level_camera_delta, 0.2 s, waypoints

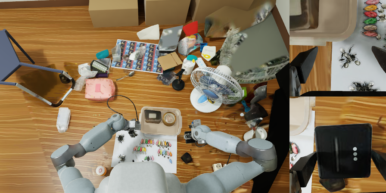R 334 1449 333, 0 99 14, 100 -1 9, 82. L -53 1450 391, 38 92 11, -4 13 -99, 84. Camera 1574, 0 91 41, 100 0 0

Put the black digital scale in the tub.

R453499517500502501459 L457497448498498501499
